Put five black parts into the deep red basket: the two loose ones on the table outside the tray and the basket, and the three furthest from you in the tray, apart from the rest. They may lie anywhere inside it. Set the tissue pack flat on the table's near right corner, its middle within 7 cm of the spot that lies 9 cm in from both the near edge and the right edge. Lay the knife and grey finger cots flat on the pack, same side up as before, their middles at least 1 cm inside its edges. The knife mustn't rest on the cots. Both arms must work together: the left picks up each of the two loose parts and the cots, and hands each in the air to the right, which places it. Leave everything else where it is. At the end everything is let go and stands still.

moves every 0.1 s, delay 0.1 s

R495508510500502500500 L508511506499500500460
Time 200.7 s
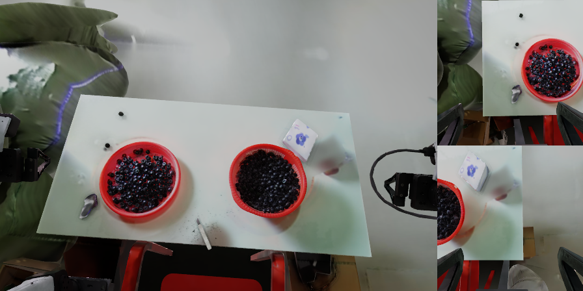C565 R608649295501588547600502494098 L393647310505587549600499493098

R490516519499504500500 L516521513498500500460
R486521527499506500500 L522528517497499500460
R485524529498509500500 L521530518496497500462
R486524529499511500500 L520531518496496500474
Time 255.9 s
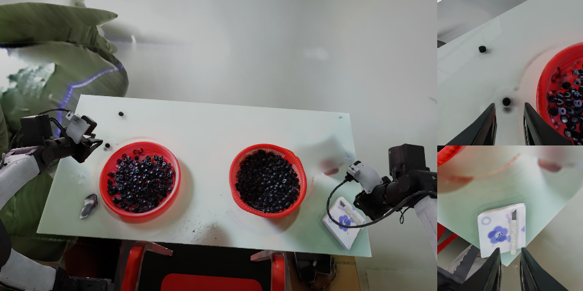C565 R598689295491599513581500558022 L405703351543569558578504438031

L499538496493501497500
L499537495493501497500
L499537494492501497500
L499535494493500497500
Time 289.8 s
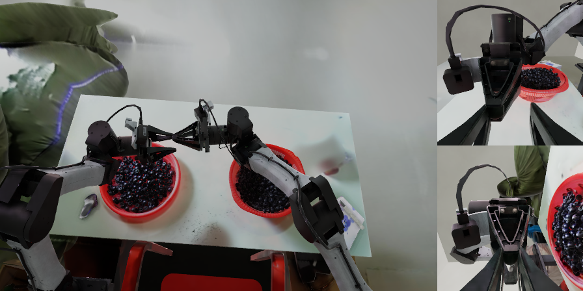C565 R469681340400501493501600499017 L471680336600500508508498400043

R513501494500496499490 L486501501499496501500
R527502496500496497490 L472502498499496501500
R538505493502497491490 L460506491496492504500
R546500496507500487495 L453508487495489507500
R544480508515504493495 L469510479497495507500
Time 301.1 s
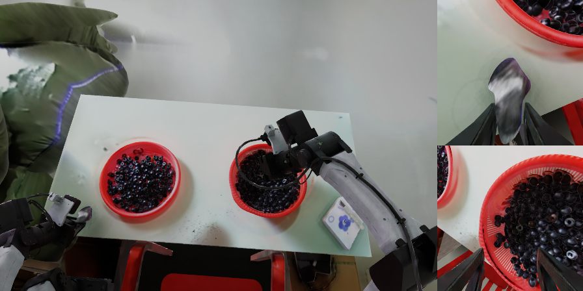C565 R533687317458590512586535537055 L398715287530587539589490456031

R479497495510483512500 L522455520515529503490
R478497493510482512500 L530458526515529503490
R482497491506485509500 L526467525512522502490
R482497490505485509500 L527470525510519501490
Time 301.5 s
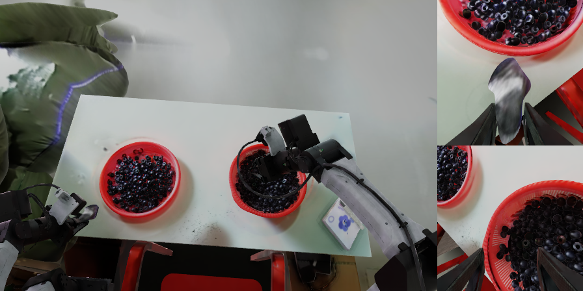C565 R529687319448584517576537553055 L406707288540585534574493433031

R479497491507485510500 L532471525509519500490
R480497491506485509500 L531471525509518500490
R479497489506484509500 L533470526509517499490
R477496490508483510500 L536469528509517499490
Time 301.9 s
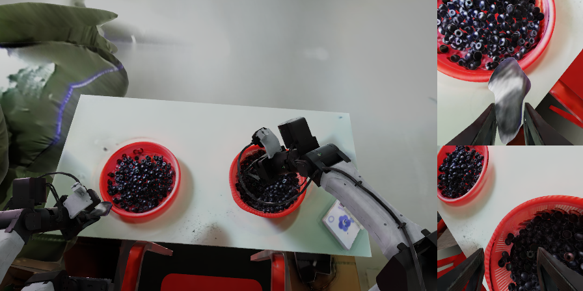C565 R524687319440578518567536565055 L416704291546585525558493419031

R479497489506485509500 L533471527509515498490
R479498488506484510500 L535471527509516498490
R478497490508483511500 L539471528508518498490
R480498489506484509500 L535471527509516497490
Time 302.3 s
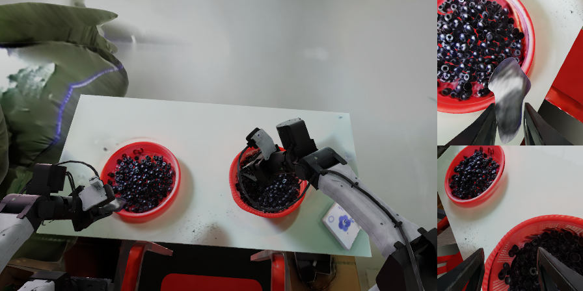C565 R519686320431570518554533577055 L427700295550585516541492409031

R479499487506483509500 L536472526509517497490
R477500489507482510500 L540472525508520496490
R480503488505484509500 L537474523508518496490
R479507488505483509500 L538475523509520495490
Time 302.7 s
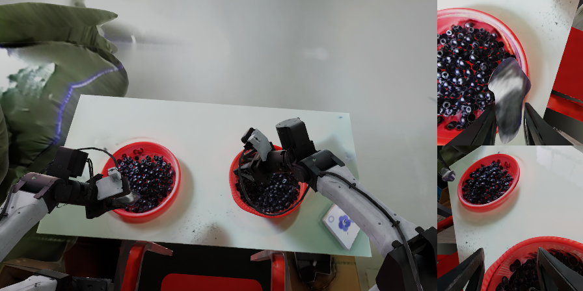C565 R514683320422561517539526588055 L437697300552585505523492403031

R477511488505482509500 L542474523509522495490
R480513488502485507500 L537475522509519495490
R479517487502483507500 L539476522509520494490
R477516488504481508500 L542476523508523494490
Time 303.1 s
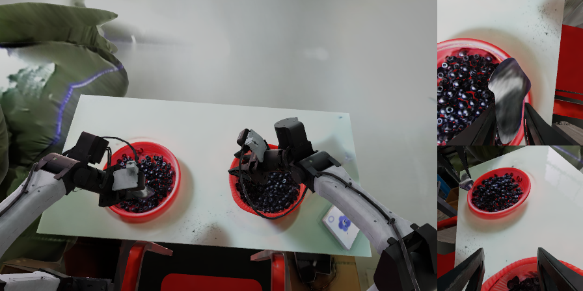C565 R510681320417553514528519594055 L445695303553585496507491401031

R474515489507479510500 L549477526508527494490
R472513489508478511500 L551479527509529493490
R471511489508479510500 L549480527509527492490
R472509489506481509500 L546481526509524492490
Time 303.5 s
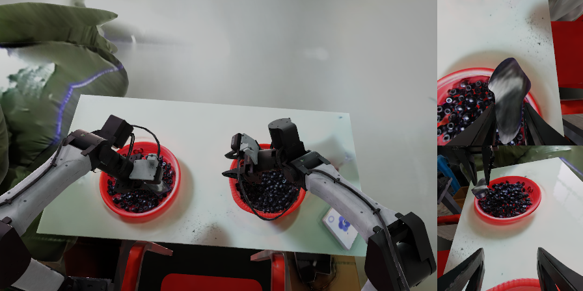C565 R504685319411545503508509599055 L459693309550584480478489403031

R473504492506484509500 L541483523509520492490
R476501494505486508500 L535484520509516492490
R478503494502489506500 L530485517508511492490
R478505494500491505500 L527486516507508493490
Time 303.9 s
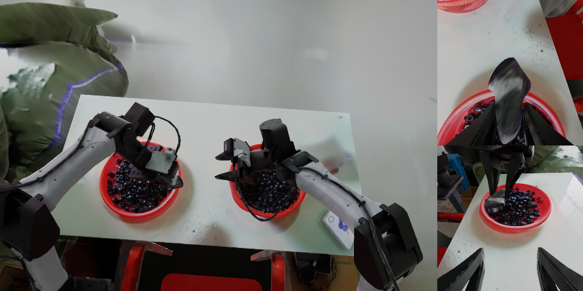C565 R499685319408540498498502600055 L466693313548584475466491406031

R480507494499493503500 L524486514506506493490
R481507495498494502500 L523487513506505494490
R483506496498495502500 L521487512506504494490
R483506497499495503500 L521487511506504494490
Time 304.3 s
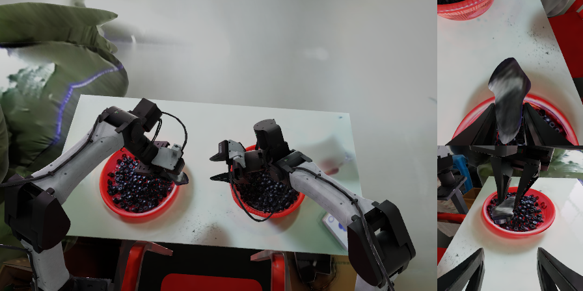C565 R495685318408538495495499600055 L470693316548584474462493408031

R483507496498495502500 L521488510505504494490
R484509496497495502500 L520488510505504494490
R486508496497496501500 L518488509505504494490
R489507496497496501500 L516487507505503494490
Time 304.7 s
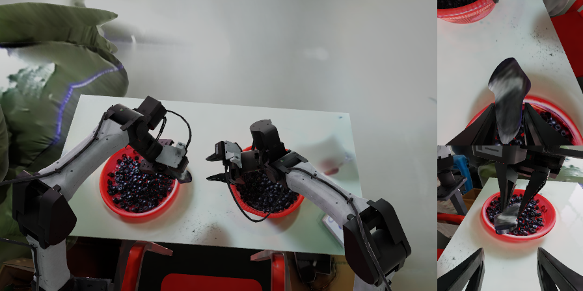C565 R493686318407537495494498600055 L472694317548584473461492408031

R490505497496497501500 L515486506505503494490
R491505497496497501500 L514486505505502494490
R491505497496497501500 L515486506505502494490
R491505497496497501500 L514486505505502494490
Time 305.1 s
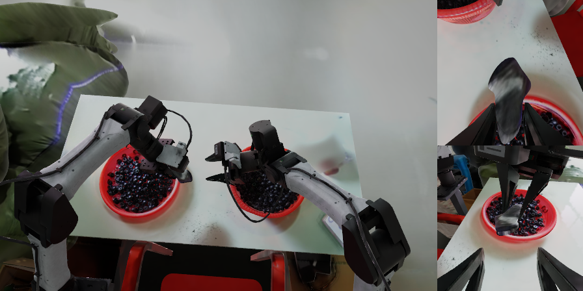C565 R493686318407537494493498600055 L472693317548583473461493408031

R492505497496497501500 L512488504504502495490
R495503498497498501500 L507493503502501497490
R498500499 L504495503502501498490
L502498502
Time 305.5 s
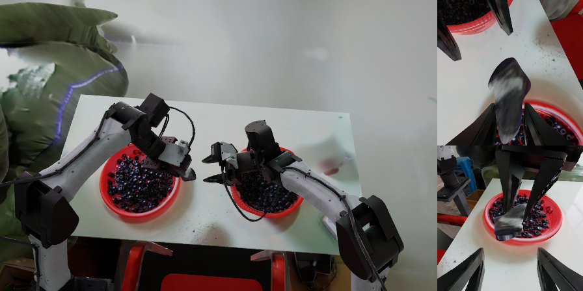C565 R491688317407536491491501600055 L475690318551582474459497409031

hold
hold
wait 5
R492503499
R485505498501501499500
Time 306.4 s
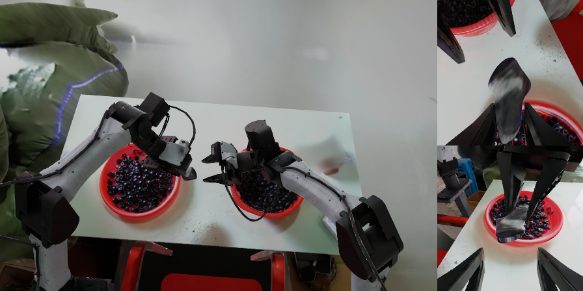C565 R490687317407535491490501600055 L475690318551582474459497409031

R483507497
R485508498499503498500
R489508502499504498500
R491508503499504498500
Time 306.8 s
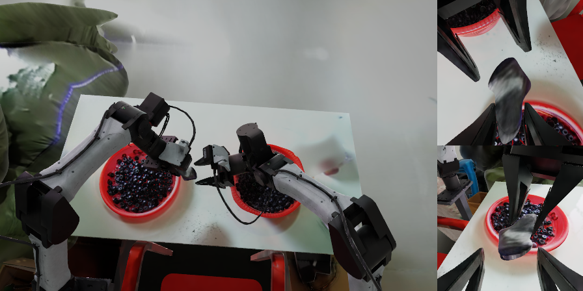C565 R484688315407534490489500599055 L475690318551582474459497409031

R492508504499503498500
R493507503500503498500
R493506503500503498500
R493505503500503498500
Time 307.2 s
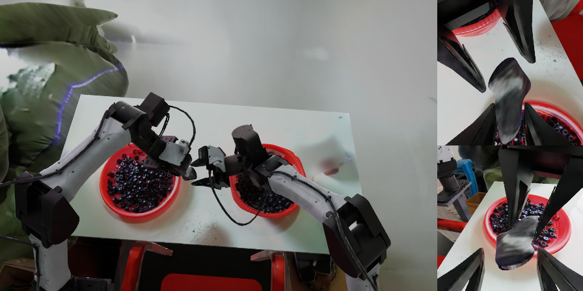C565 R482690315407535490490501599055 L475690318551582474459497409031

R494505503500503498500
R497505504500503498500
R499504504501503498500
R500504504
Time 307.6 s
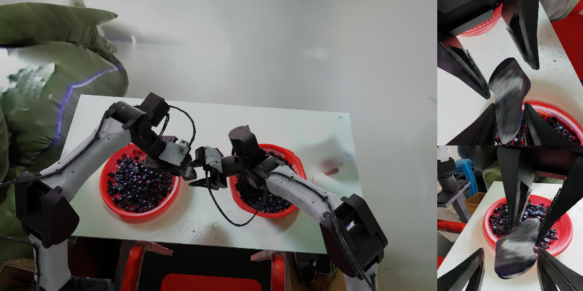C565 R481690315407535490490502599055 L475690318551582474459497409031

R500503504
R500503504501502499475
R500503503500502499475
R500502500499500499488
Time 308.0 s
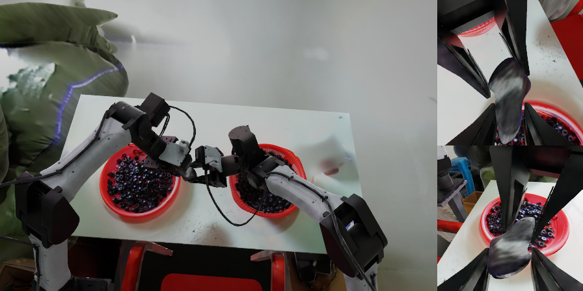C565 R481690316407536492492500600039 L475690318551582474458497409031

R500502499499500500492
R500501499499500500492
R500502499499500500493
hold
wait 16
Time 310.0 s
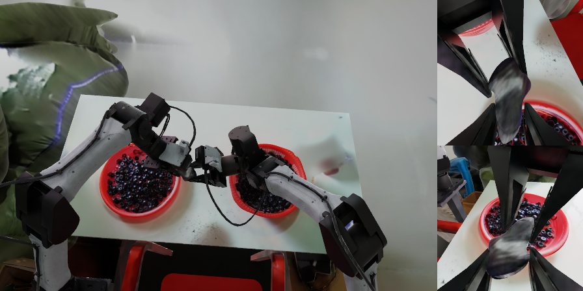C565 R480691316407536493492500600039 L475690318551582474458497409031

L500500500500500500517
L500500500500500500517
L500500499500500500511
hold
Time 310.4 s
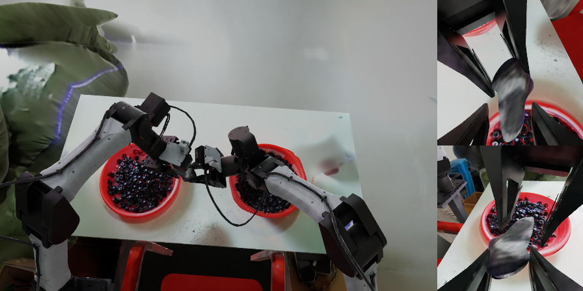C565 R480691316407536492493503600039 L475690318551582475458498409046

R515495502 L491491503499497501500
R528491503503500500490 L482482507498495502500
R539489499504504500490 L479484510497490504500
R546477502508508503490 L479493513497486506500
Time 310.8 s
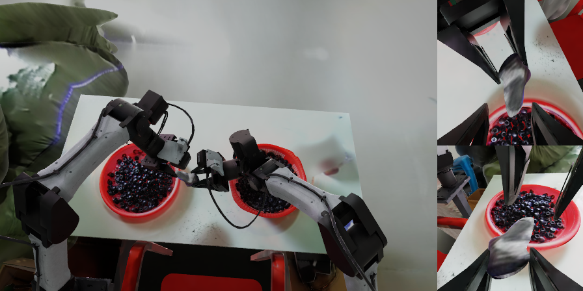C565 R486698313409540490493510599039 L473686320552582476461498408046

R546468501511510505490 L480502510496484508500
R545470500510511504490 L481504508495483509500
R546479499508513502490 L479506507495482510500
R547484500507515500490 L479508507495482511500
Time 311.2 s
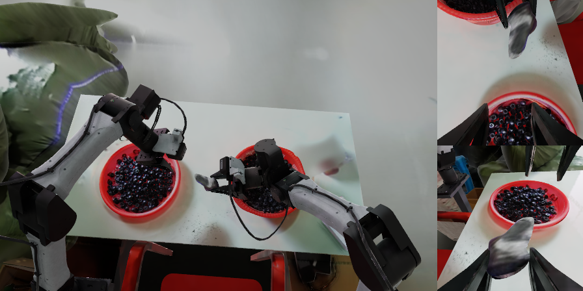C565 R502694308407537501503504600039 L469687323550584480477490403046

R534485505506512500490 L482506504496486509500
R533484506507512500490 L482506503497486509500
R537486504508514501490 L481507504497485509500
R545488501507516500490 L478508505496483510500
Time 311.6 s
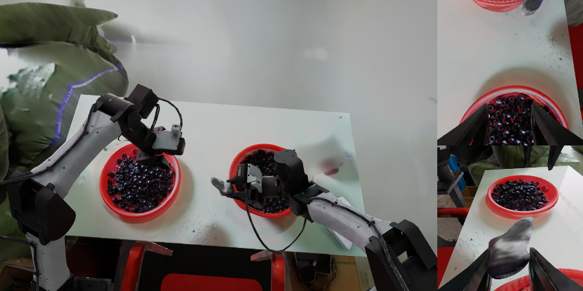C565 R513694304408538511513502599039 L467690325547587482490485402046

R534486505506513500490 L481503504497486508500
R534486505506512500490 L481503504497486509500
R538488503507513500490 L481504504497485509500
R545489500507515500490 L479506505497483510500
